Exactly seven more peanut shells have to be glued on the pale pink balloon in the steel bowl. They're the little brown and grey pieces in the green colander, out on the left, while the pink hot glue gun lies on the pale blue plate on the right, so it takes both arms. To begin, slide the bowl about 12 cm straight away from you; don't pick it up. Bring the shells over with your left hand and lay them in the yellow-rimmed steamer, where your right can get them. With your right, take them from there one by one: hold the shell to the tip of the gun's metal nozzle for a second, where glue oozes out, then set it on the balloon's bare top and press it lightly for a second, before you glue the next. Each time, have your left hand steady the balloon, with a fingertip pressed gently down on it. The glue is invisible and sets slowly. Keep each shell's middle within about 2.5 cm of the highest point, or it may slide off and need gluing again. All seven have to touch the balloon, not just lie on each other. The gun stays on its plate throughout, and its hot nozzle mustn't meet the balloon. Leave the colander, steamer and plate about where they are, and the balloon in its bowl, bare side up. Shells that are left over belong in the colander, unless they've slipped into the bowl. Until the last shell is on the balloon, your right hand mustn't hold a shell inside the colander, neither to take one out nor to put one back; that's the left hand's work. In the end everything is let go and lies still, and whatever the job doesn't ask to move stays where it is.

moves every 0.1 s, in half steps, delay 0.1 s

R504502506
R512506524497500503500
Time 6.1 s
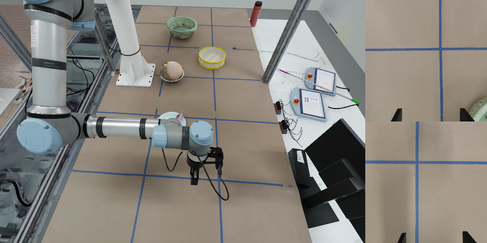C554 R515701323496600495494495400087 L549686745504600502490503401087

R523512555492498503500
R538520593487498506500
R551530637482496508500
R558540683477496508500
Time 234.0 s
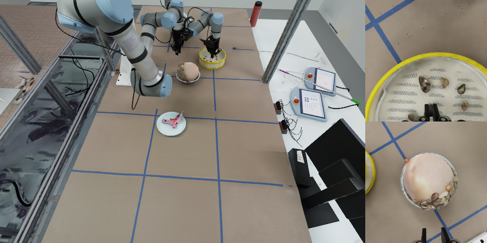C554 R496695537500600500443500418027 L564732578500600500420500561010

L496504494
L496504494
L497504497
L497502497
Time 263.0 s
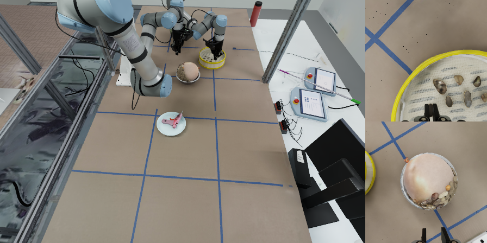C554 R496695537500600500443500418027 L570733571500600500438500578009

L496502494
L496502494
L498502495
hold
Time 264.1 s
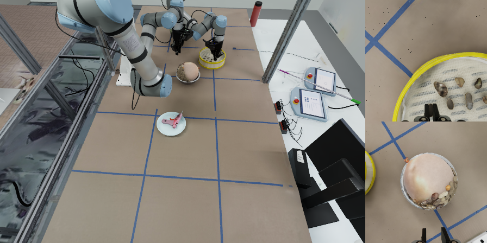C554 R496695537500600500443500418027 L570733570500600501439499579009

L500528500
L500522500500500500514
L500514500498500499510
L501508498498500499510
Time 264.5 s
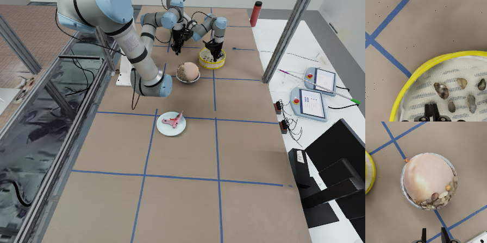C554 R496695537500600500443500418027 L570736571500600501439499579009

L501504498498500499510
hold
hold
hold
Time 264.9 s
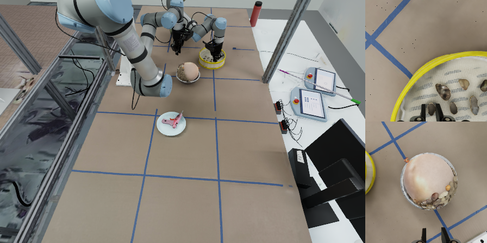C554 R496695537500600500443500418027 L570737570500600500439500579019

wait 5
L500474500502498501500
L500448500502496501500
L500434500500480500500
L502424501500466500500
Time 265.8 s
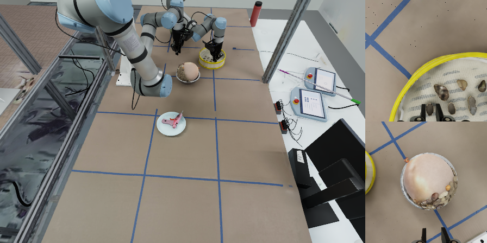C554 R496695537500600500443500418027 L569734570500600501438499578019

L501426503500452500500
L500430504500444500500
L490426509495444502500
L480422512490444503500
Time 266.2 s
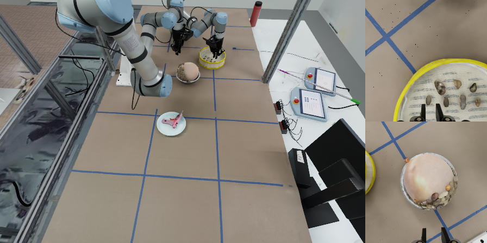C554 R496695537500600500443500418027 L569726570500600500424499565019

L454412524478450506500
L432404535468454509500
L411396544461460512494
L398390550454462512494
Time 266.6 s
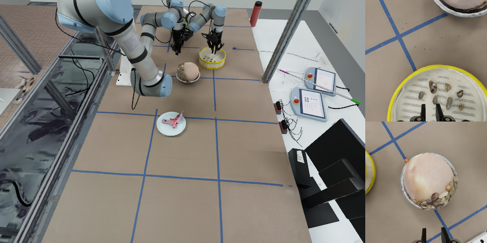C554 R496695537500600500443500418027 L564717573498600493413502549019

L390388553452464513491
L385386555452464513490
L383384556449466514493
L383384556449466514494
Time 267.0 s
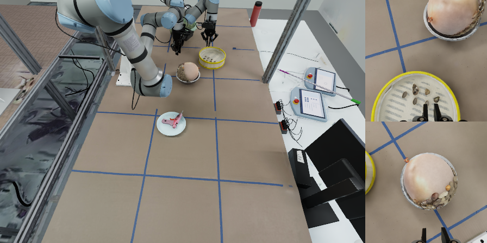C554 R496695537500600500443500418027 L549703579495595471406505532011

L383384556449466514494
L383384556449466514495
L382384558449466514494
L382384558449466514494
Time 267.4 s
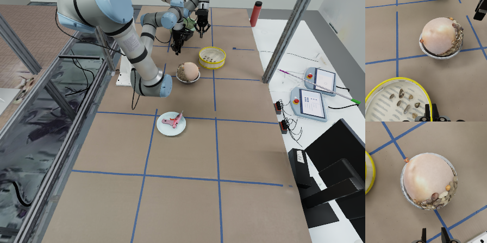C554 R496695537500600500443500418027 L536690586496587450402505517005

L384386557452466513494
L385388555452468513495
L415414541464476509500
L442440526475484507500
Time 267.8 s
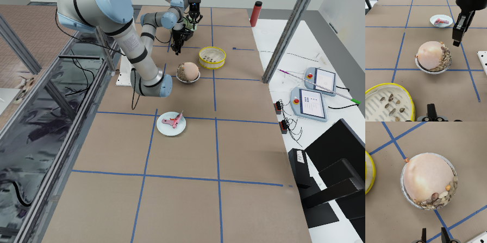C554 R496695537500600500443500418027 L524679592499577436400502504001

L466464514485492505500
L483480506493496501500
L493490501
L497494501
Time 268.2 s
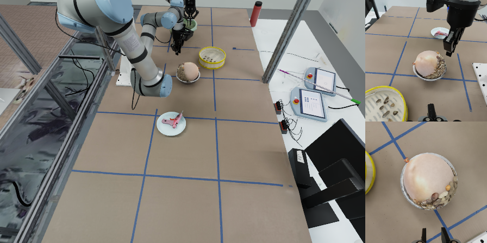C554 R496695537500600500443500418027 L518673595500571430400500499000

L498496499
hold
hold
hold
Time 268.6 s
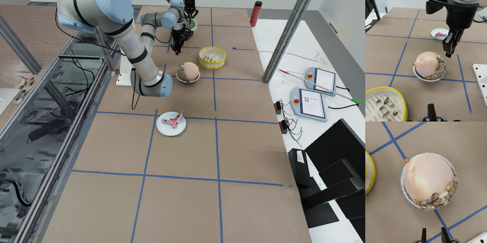C554 R496695537500600500443500418027 L518673595501571429400500499000

hold
hold
R503502503
R510508513500508500500
R522516526500516500500
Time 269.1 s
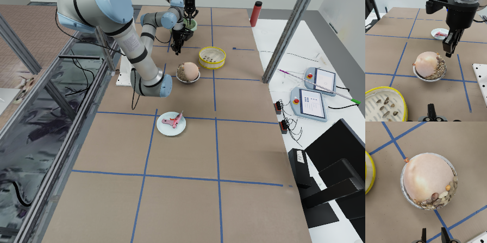C554 R496695537500600500443500418027 L518673595501571429400500499000

R538526545501528498500
R555536563501540498500
R572546578501550498500
R586554591501560498500
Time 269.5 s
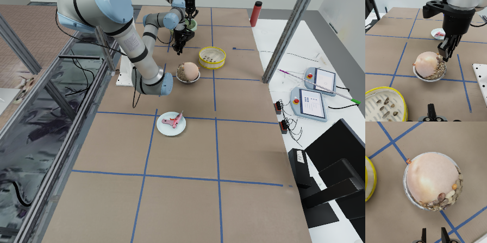C554 R500698541500600500435500424027 L518673595501571429400500499000

R599560598503570499500
R610566602503578499500
R618570603503584499500
R623570601502590501500
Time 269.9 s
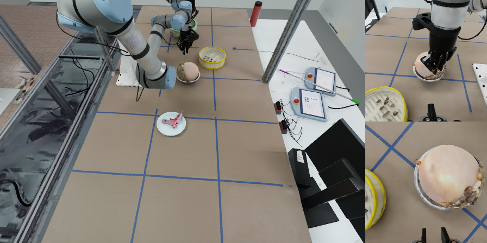C554 R513707554501600500415501448027 L518673595501571429400500499000

R627570598502594501500
R630568591502596501500
R629564582502598501500
R626560572502596501500
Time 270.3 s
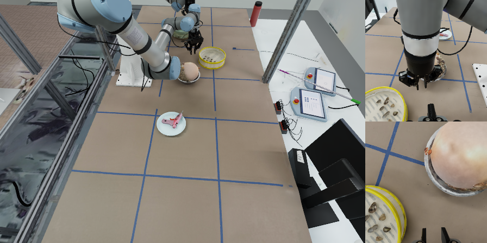C554 R526715565500600501402501479027 L518673595501571429400500499000

R620554561502594501500
R614548550502592501500
R605542540502588501500
R596536530500582500500
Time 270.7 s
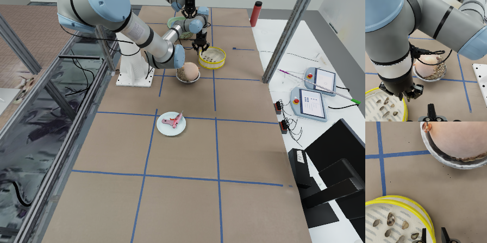C554 R542723573500600501403500523027 L518673595501571429400500499000

R584528521500576500500
R572522514500566500500
R561516509503558499500
R547510506503546499500
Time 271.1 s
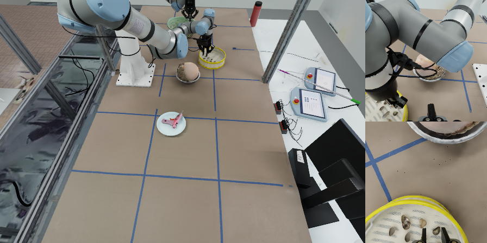C554 R551727575501600501414500552027 L518673595501571429400500499000

R535506503503534499500
R523502503500522500500
R514500501500512500500
R508498501
